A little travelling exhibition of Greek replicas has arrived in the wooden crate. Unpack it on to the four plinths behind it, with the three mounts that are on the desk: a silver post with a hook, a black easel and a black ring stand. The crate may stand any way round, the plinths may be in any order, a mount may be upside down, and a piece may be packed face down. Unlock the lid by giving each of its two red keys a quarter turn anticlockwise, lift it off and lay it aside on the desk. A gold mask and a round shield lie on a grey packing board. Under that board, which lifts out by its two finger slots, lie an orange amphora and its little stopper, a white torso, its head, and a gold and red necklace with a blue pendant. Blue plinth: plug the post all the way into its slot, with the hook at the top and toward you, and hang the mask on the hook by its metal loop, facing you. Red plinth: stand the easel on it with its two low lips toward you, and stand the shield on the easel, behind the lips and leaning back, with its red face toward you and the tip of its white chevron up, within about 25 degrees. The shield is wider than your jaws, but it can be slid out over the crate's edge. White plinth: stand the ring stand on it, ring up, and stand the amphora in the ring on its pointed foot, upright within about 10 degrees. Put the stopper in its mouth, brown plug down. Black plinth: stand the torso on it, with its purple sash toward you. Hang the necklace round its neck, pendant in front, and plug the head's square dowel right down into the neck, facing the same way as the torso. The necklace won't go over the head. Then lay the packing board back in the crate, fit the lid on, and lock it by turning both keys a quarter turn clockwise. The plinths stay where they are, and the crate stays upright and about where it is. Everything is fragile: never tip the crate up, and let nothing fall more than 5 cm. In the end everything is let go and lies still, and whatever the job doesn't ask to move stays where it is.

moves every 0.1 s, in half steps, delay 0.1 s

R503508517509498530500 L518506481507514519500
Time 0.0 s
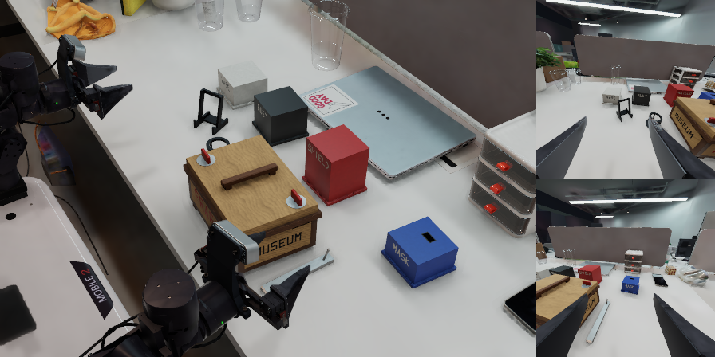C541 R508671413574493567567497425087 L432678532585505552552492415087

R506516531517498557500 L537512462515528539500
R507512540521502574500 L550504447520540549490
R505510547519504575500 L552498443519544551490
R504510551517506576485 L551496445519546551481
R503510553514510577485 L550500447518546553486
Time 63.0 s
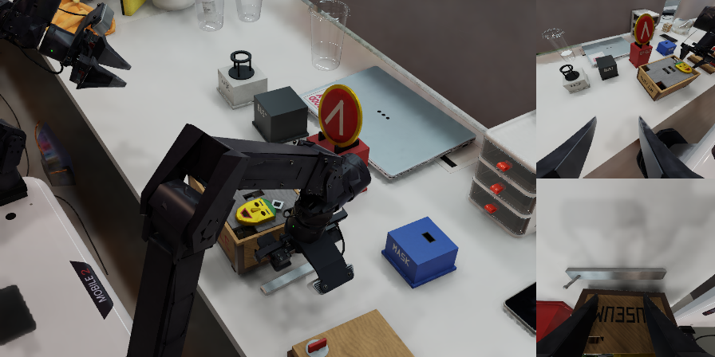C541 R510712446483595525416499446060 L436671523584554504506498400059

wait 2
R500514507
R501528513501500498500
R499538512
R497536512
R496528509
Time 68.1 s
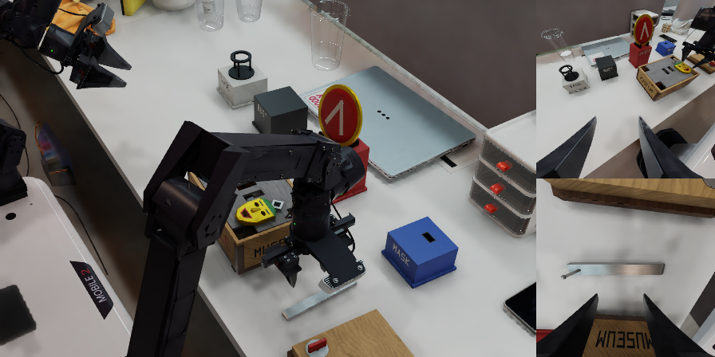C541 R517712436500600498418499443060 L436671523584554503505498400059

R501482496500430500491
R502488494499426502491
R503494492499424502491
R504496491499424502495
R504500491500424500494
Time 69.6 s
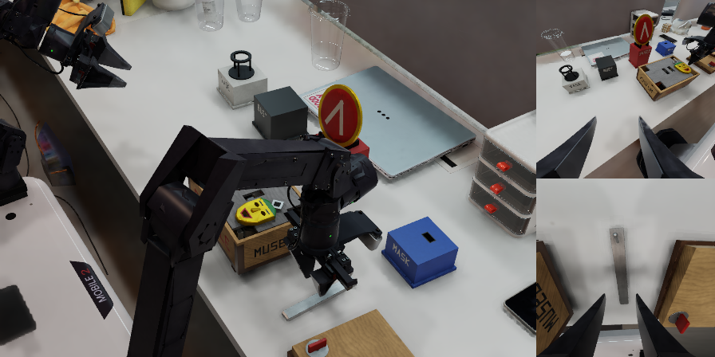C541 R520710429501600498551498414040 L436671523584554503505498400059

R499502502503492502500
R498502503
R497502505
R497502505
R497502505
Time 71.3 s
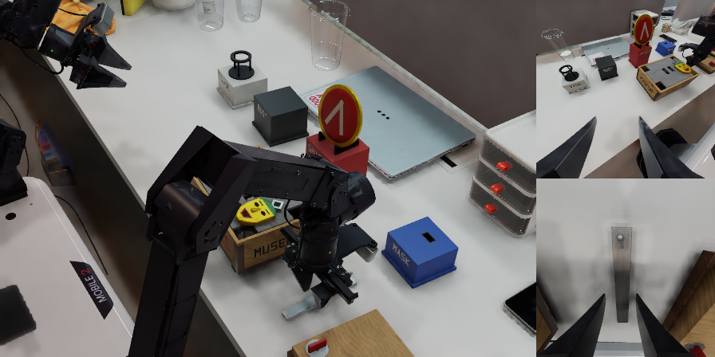C541 R520719429501600500555500416040 L436671523584554503505498400059

R500508500498500499493
R501504498
hold
hold
hold
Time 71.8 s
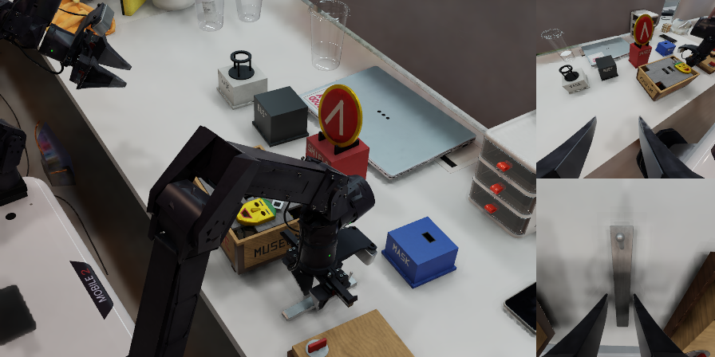C541 R520720429501600500555500416034 L436671523584554503505498400059

R501502498499502502490
R501502498499502502490
R500500500500500500494
hold
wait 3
R500500500500500500476
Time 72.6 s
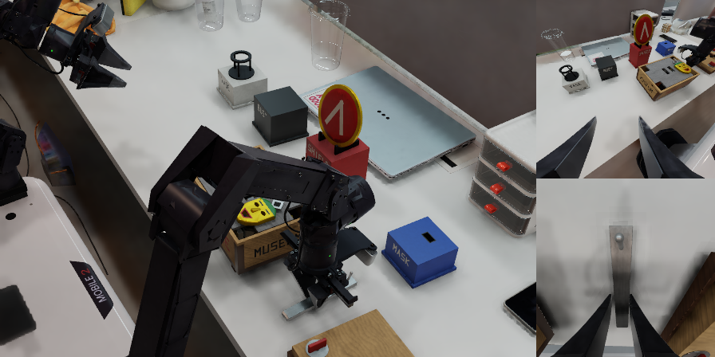C541 R520720429501600500555499416024 L436671523584554503505498400059

R500500500500500500476
R500500500500500500483
R500500500500500500483
R500500500500500500483
R497486498499500502490
R493472493498500503490
R497458498
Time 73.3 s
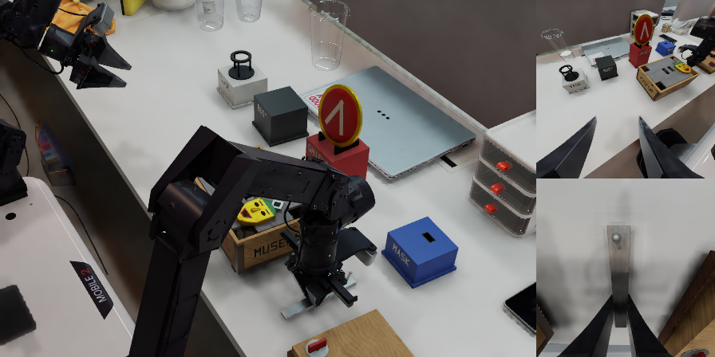C541 R519719428500600498555499416018 L436671523584554503505498400059

R504448505502500497490
R504464505
R502484501
R499494502
R499496502
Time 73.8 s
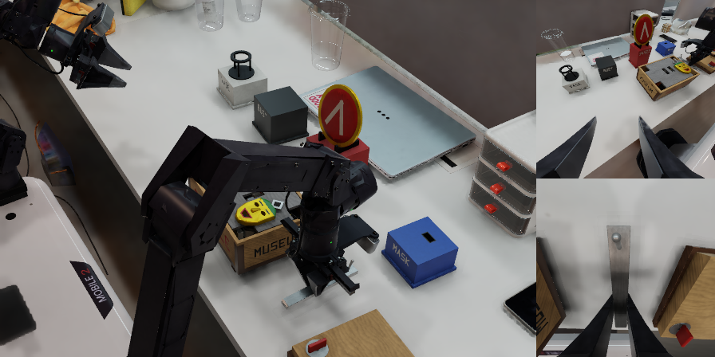C541 R519713429501600499555499416018 L436671523584554503505498400059

R499496502
R502496501
R502496501
R502496501
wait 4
R519478511514502476490
R540456522528504451490
R560436533538504436490
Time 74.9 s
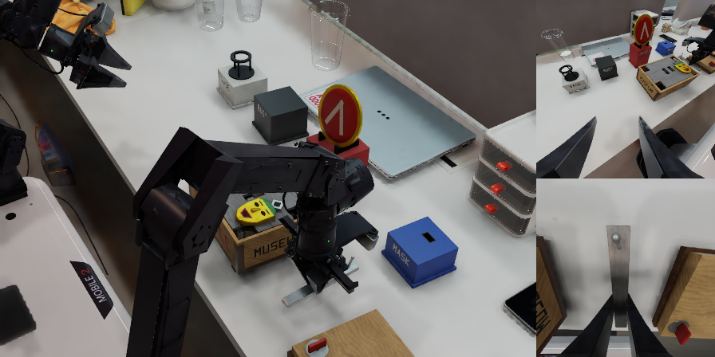C541 R522708430514599507554498416018 L436671523584554503505498400059

R569432537540504433490
R575434538539504435490
R583436541539504435490
R587442543537502438490
R585442542534502441490
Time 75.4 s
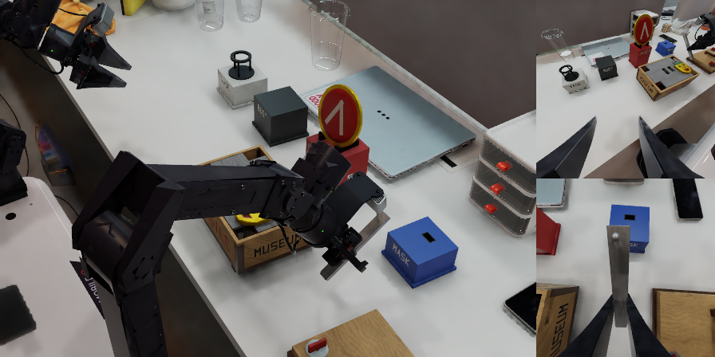C541 R537696438558575533551498414018 L436671523584554503505498400059

R583446538532504445490
R581452537531504446490
R575460535529504450490
R572462533528504451490
R567464530528504451490
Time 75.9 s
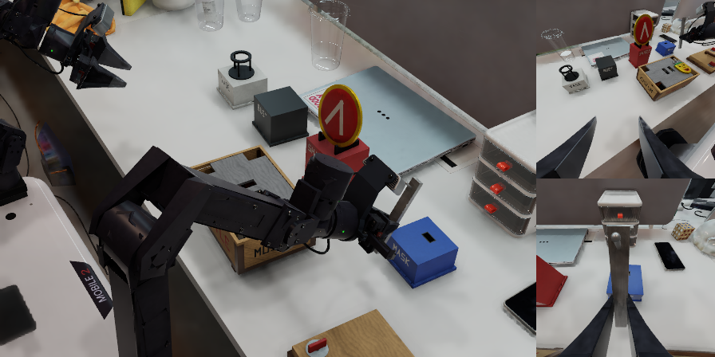C541 R554689446580540544548499412018 L436671523584554503505498400059

R563466528528504451490
R560476526526504455490
R557482523523504458490
R547490519519502464490
R538496516514502471490
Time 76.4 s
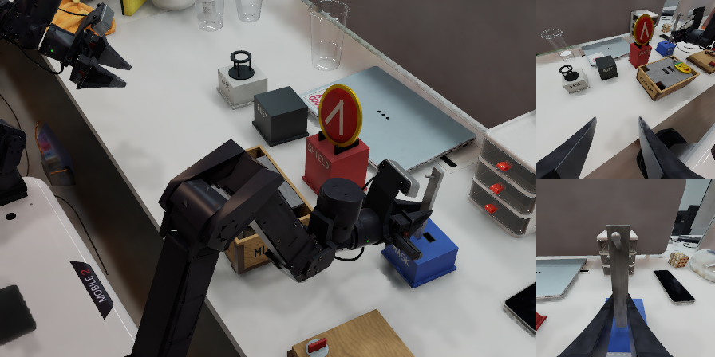C541 R568690453589509546546499411018 L436671523584554503505498400059

R521492509509502482490
R507486504505500489490
R502482501506500492490
R501488498504500493490
R501490498503500495490
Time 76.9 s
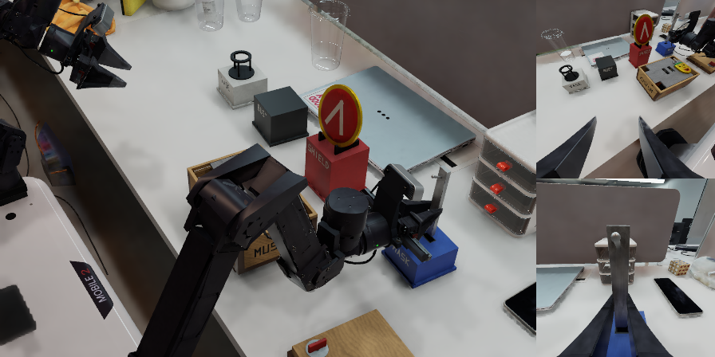C541 R570690454589502545545499411018 L436671523584554503505498400059

R500492500
R500494500
hold
hold
hold
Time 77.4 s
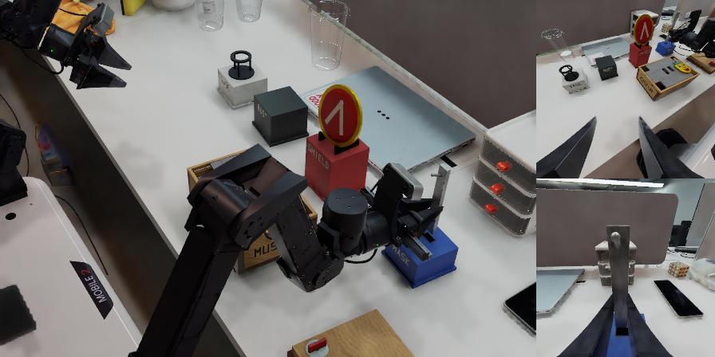C541 R570689454589500545545500411018 L436671523584554503505498400059

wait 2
R498500499501500498490
R497502498504500498490
R495504497
R495508497504500498490
R498514499
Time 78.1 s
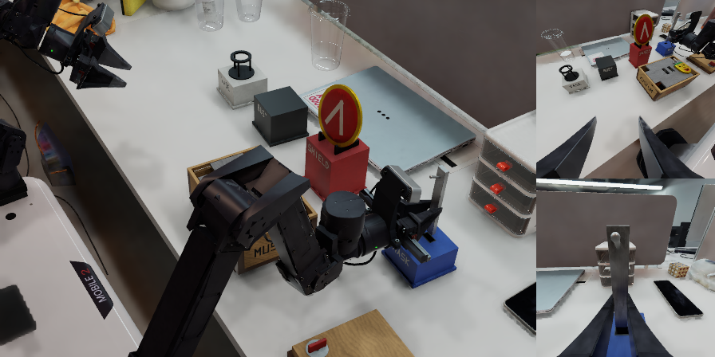C541 R570689453589498545545500411018 L436671523584554503505498400059

R498522499
R500524500
R500522500
R500512500
R500518500
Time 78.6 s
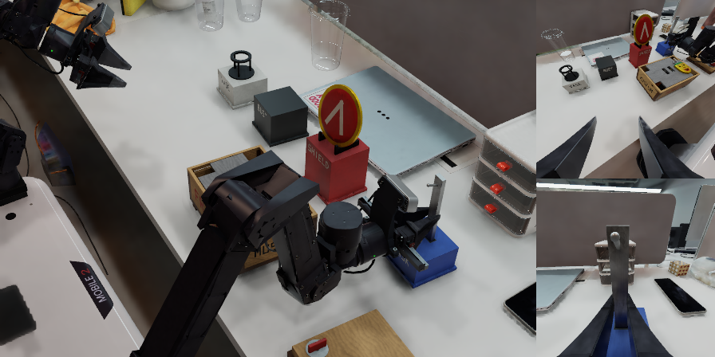C541 R570693453589496545545501411018 L436671523584554503505498400059

R499522502
R499524502
R500516500
R500516500
R499518502499500502490
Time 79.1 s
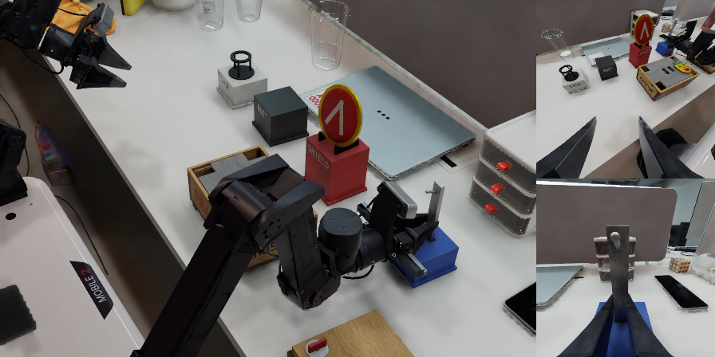C541 R570697453589497545545500411018 L436671523584554503505498400059

R499512502
R500504500
R500504500
R500506500
R499506502
R499504502
R500504500
R500504500
R500504500
R500504500
R501504498
R501504498
R500504500
hold
R500504500499500502523
R500504500499500502523
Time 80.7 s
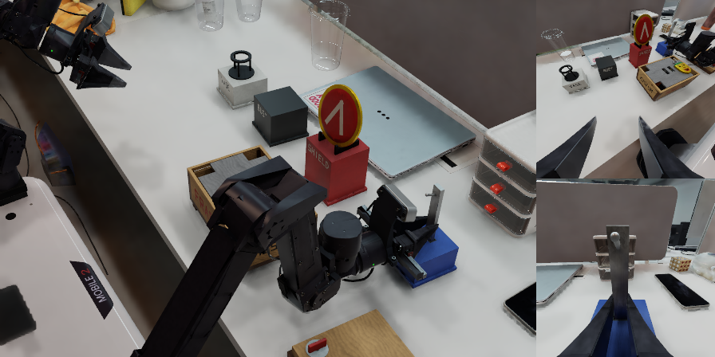C541 R570698453589497545545500411021 L436671523584554503505498400059

R500502500499500502518
R500494500
R500494500
R500494500
R500494500
R478494490499500502500
R454494479497498508500
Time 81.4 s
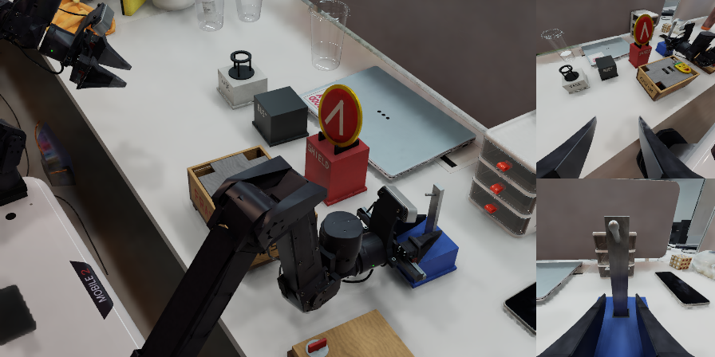C541 R569700452589500545545499411039 L436671523584554503505498400059

R435490478493494517500
R427492480488490528500
R427496487487486537500
R430502494485486540500
R433506499484486542505
